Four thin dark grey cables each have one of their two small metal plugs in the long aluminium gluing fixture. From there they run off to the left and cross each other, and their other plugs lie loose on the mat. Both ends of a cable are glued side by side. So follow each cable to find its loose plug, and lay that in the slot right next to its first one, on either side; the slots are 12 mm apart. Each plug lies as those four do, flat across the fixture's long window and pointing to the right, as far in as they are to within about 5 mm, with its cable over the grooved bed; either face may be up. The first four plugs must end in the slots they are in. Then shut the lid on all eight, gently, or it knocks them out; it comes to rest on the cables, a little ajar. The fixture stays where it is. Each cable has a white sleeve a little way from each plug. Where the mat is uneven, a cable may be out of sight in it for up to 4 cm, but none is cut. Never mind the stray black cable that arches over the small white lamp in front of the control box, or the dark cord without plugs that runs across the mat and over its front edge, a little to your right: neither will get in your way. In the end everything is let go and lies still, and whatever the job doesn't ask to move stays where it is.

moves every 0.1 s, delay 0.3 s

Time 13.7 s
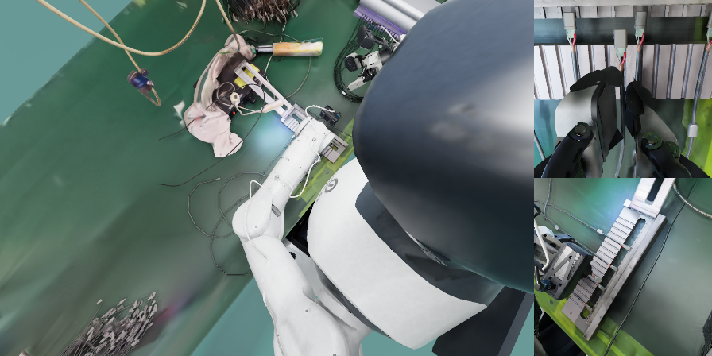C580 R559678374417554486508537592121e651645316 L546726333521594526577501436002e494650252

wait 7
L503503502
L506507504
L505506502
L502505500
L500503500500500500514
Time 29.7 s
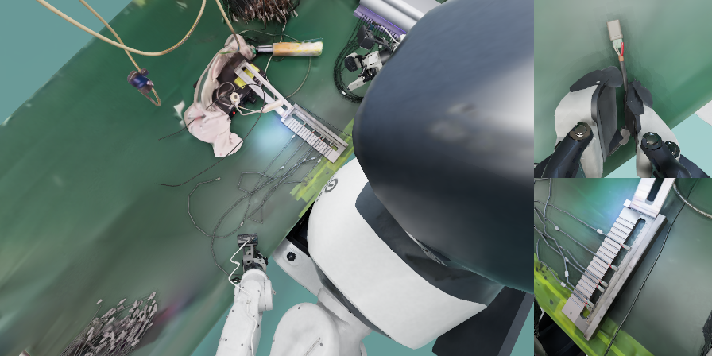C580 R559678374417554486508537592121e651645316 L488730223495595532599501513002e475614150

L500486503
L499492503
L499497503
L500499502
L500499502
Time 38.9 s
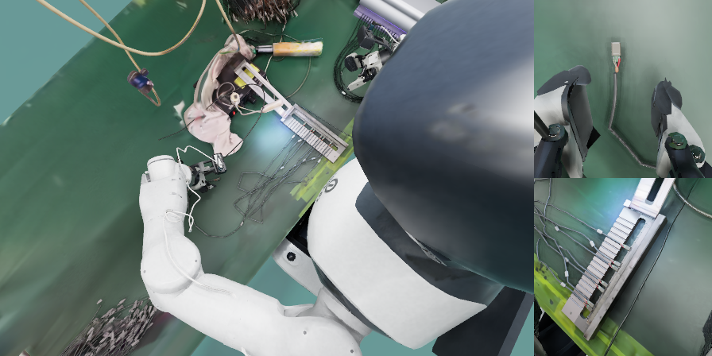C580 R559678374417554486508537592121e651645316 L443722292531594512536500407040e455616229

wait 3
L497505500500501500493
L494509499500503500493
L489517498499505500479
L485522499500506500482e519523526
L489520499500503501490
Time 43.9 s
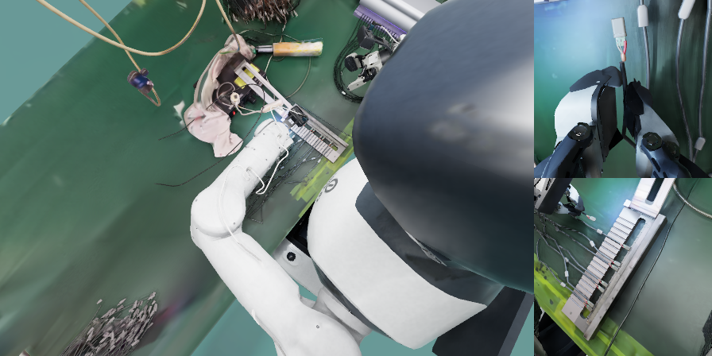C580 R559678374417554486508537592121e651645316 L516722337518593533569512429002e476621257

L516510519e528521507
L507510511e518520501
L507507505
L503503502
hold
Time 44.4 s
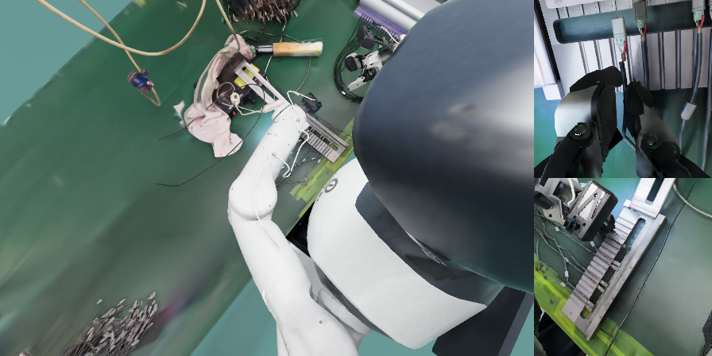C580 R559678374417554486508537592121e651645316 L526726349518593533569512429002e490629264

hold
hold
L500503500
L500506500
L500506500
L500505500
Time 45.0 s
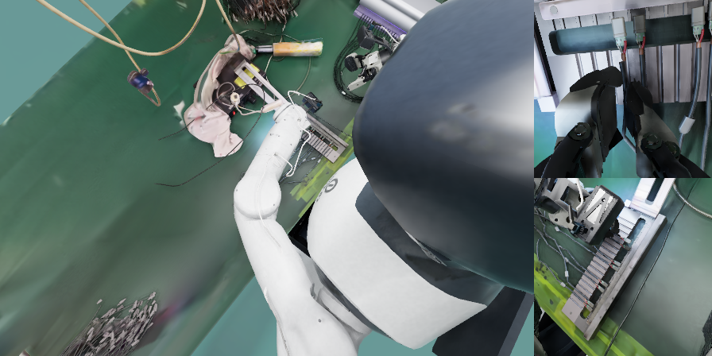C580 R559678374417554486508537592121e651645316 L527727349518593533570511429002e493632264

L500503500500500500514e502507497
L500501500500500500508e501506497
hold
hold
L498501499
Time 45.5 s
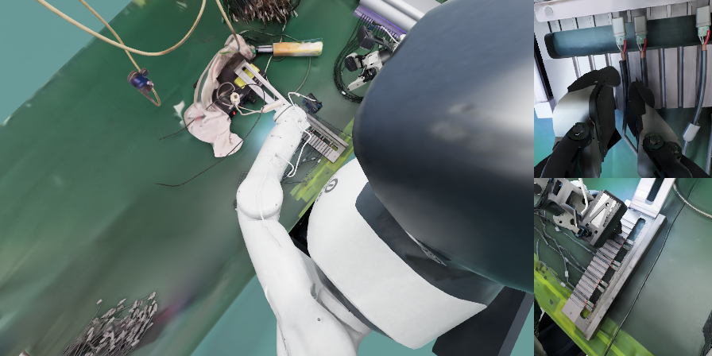C580 R559678374417554486508537592121e651645316 L527729350519593533569511429010e494633263

L498500500
hold
hold
hold
hold
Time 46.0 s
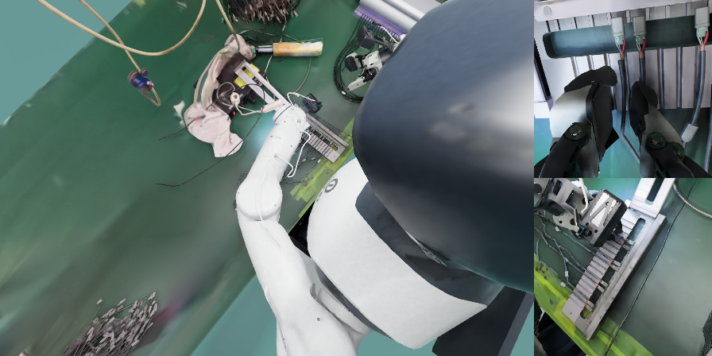C580 R559678374417554486508537592121e651645318 L527729349519593533570511429008e492633263

hold
R493504503496501501495 L500494500
R486507506493502501495 L500487500
R470515513485503503483 L500472498501500499500
R456522519479504505485 L500461494502500498500
R450528522476505504476 L497460481508499491527e448497467
R448528522475506504483 L496464468513499484527e437507445
R448528523475506505476 L496468459514498480539
R448528524475505505483 L499468457514498480526
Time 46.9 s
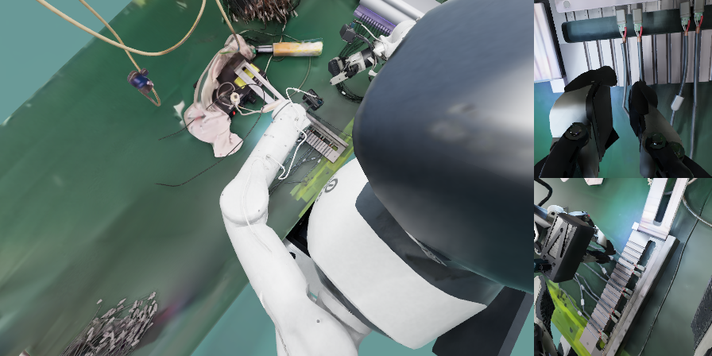C580 R540688382412541476512568573093e640648334 L525714344525588540571511431025e478630252

R447528525475506505475 L497470456514498481536
R445527524474507506483 L496471457514498482525
R456528514484504504489 L496474462511498484529
R467528507494502502500 L497478468509498486518
R480526503 L499485479507499490515
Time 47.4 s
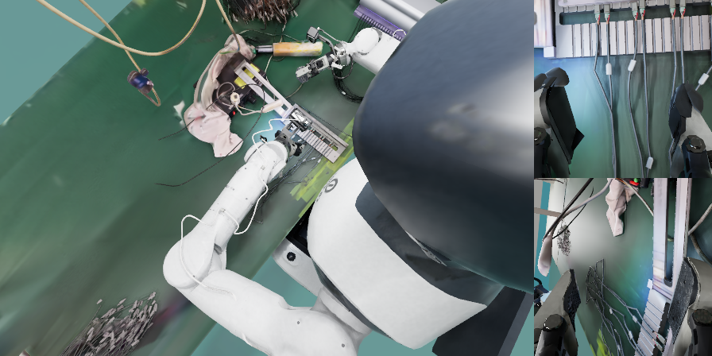C580 R517703391407524471512592536060e618656349 L523700326547564560576505435077e459632225

R486525499 L500492486504500494507
R491517499 L501496493502500497500
R493510499 L502498497e502504494
R496504500 L502499499
R498501499
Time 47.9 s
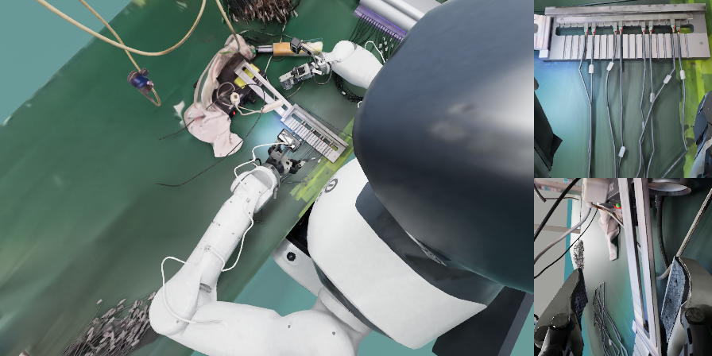C580 R507715392406521471511594531057e598662351 L522693316554550567577501437100e455633208

hold
hold
hold
hold
R495502498
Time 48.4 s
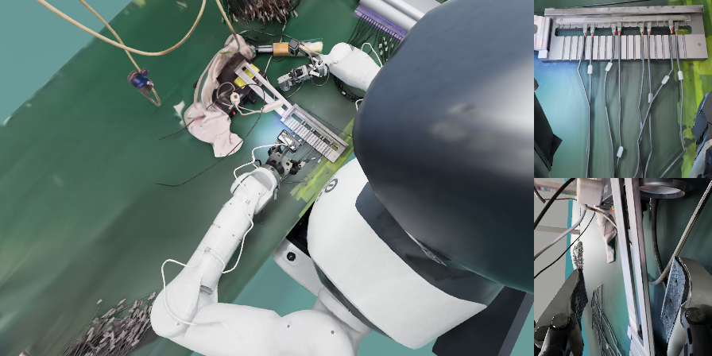C580 R506717392406521471511594531057e593663351 L522693316555550567577501437100e455634206

R490502497
R482503495
R477504494
R480499493
R486493494501499501500
R496484493504494503500
R502478491506490504500
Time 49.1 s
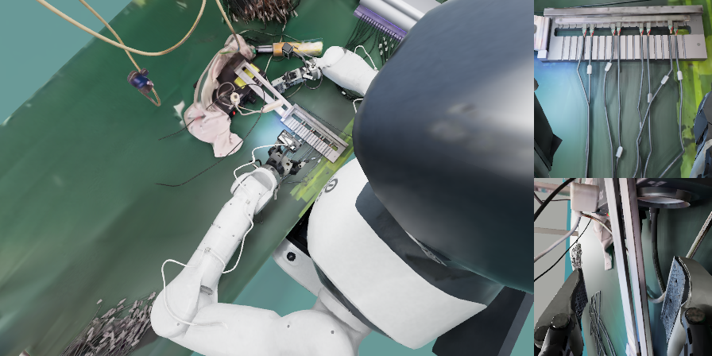C580 R498717389406521471511594531057e591663351 L522693316555550567577500437100e455634206

R507472490510487503500
R509469487514485502500
R513472483520486504500
R517475479525488506500e545490501
R519478477527492510500e551491494
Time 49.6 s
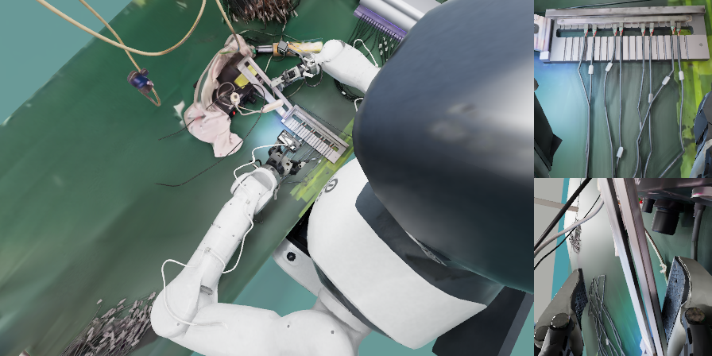C580 R500706383413523456499587548057e598661351 L522693316555550567577500437100e455634206

R519479476528494513500
R519478478528496516491
R520474481528497517491
R522469483527495517486
R524466484526493516490
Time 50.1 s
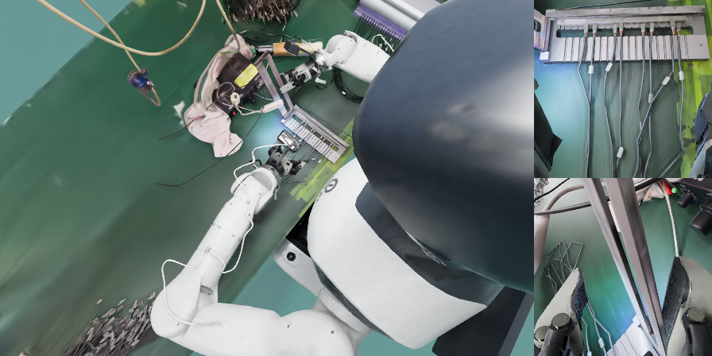C580 R508695374413526458477554581054e616657349 L522693316555550567577500437100e455634206

R534467478532487515488e547435521
R540465468535483517493e542447505
R543467462537480518492e537464491
R545470460536478518495e533476481
R548479459535479517495e531480476
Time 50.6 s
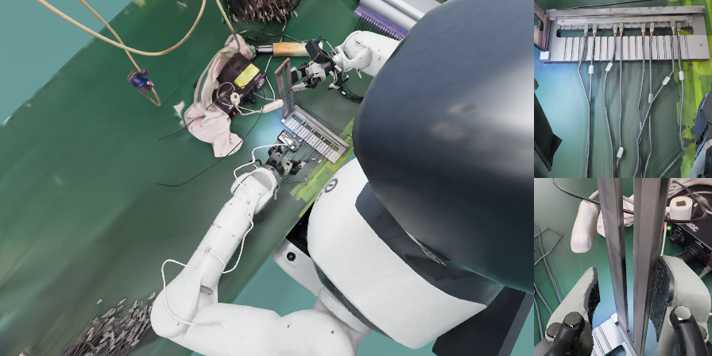C580 R518682370410521462463508592035e634647346 L522693316555550567577500437100e455634206

R550488460534481517500e531477474
R552505459530484515500e529479470
R549519461524488511500
R543529466521491509500
R539533469520491510500
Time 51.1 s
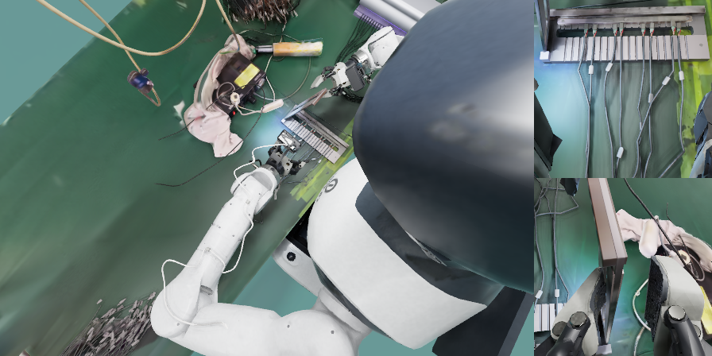C580 R539675352418521447445445563029e647636337 L522693316555550567577500437100e455634206

R534537474518493508500
R530540477517496506500
R524540481517496505500e505495490
R520541483515496505500e502496497
R517541486515495504500
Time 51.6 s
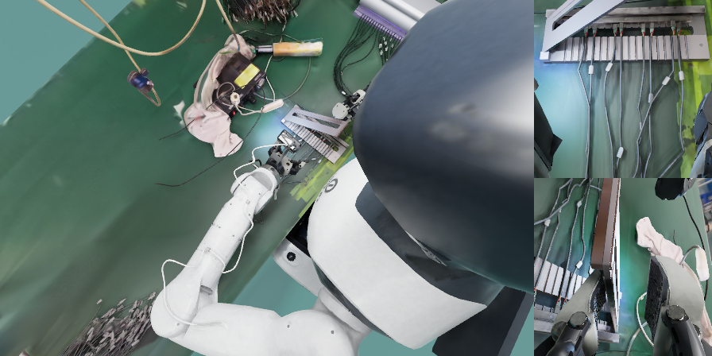C580 R559695337422529445451416525029e654634325 L522693316555550567577500437100e455634206

R514539489514495503500
R509533493513495503500
R506529496512494503500
R503522498510495502500
R501518499507497501500
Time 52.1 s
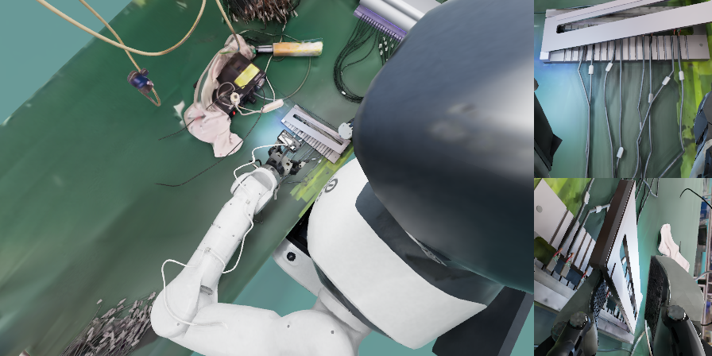C580 R567713331425538446456410498029e655635322 L522693316555550567577500437100e455634206

R500511500504498501500
R499507500503499501500e498501505
R499503501
hold
hold
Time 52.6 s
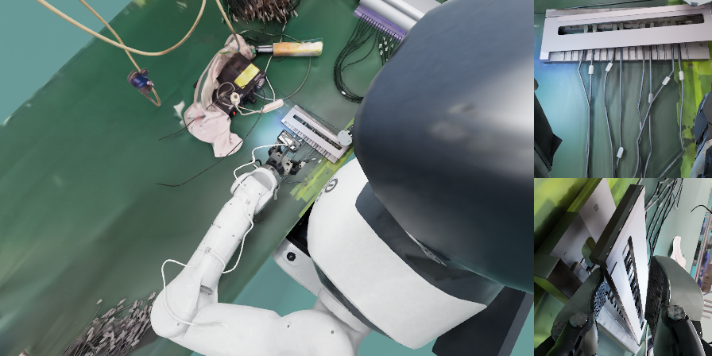C580 R568721330427542446459410485029e653639322 L522693316555550567577500437100e455634206

hold
R500502501
R501505501
R501506501
R500506501
R500505501
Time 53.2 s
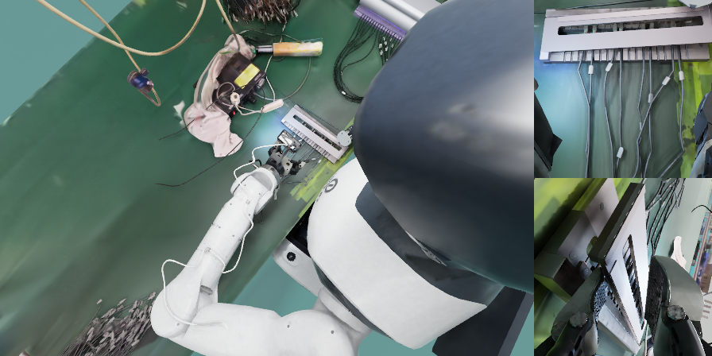C580 R568722330427542446459410484029e653639323 L522693316555550567577500437100e455634206

R500500500
R500500500
hold
hold
R501500501
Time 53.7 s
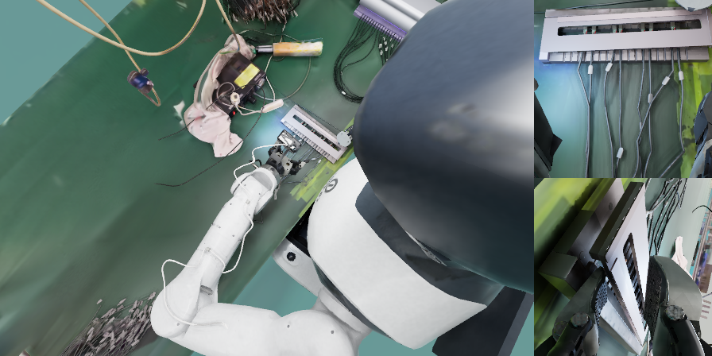C580 R568723330427542446459410484028e652640323 L522693316555550567577500437100e455634206

R502499503
R504499505
R505500506
R506500507
R506500508
R511498515
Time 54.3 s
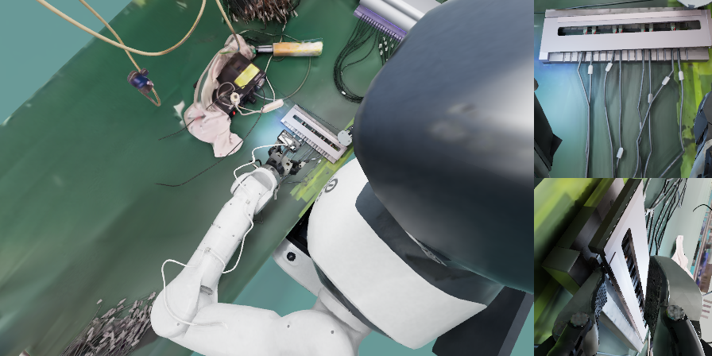C580 R570723332427542446459410484028e652639323 L522693316555549567577500437100e455634206

R517496521
R521488527501500500512
R524481528500500500512e502477520
R520477524500500500528e503472520
R518479517500499498522
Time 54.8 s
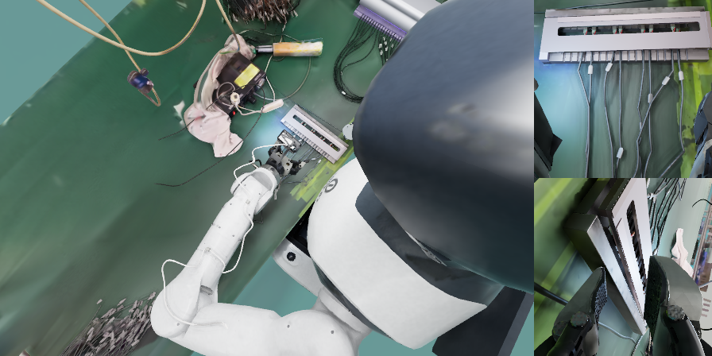C580 R576720339427542446460410484032e652637327 L522693316555549567577500437100e455634206

R510488508500499499513
R503496503
hold
hold
hold
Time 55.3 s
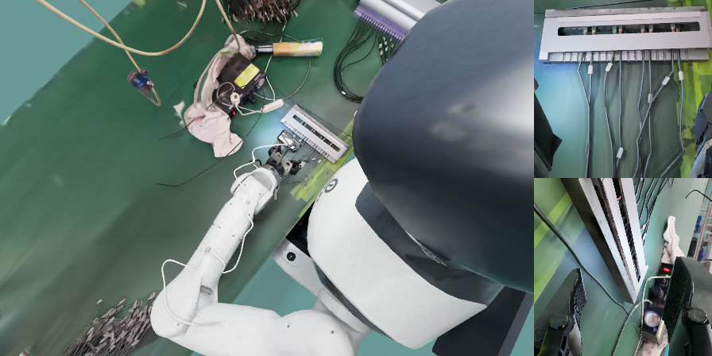C580 R582712347427542446460410484059e653629332 L522693316555549567577500437100e455634206

hold
hold
hold
hold
hold
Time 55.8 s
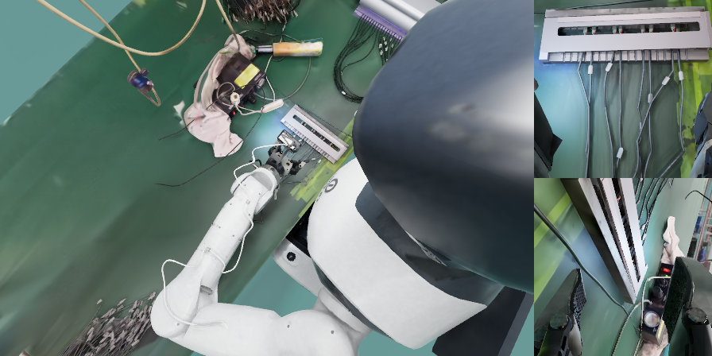C580 R582712347427542446460410484059e653629332 L522693316555549567577500437100e455634206

hold
hold
hold
hold
hold
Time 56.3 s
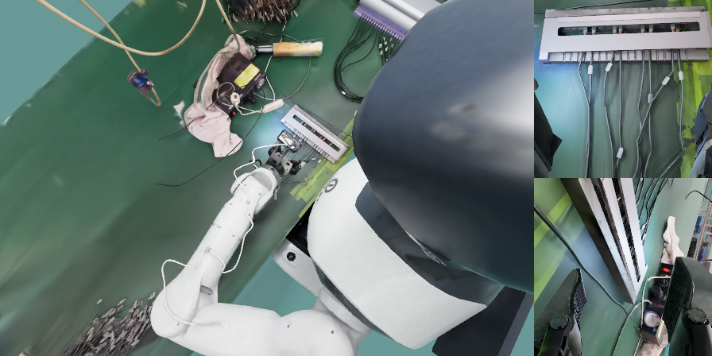C580 R582712347427542446460410484059e653629332 L522693316555549567577500437100e455634206

done
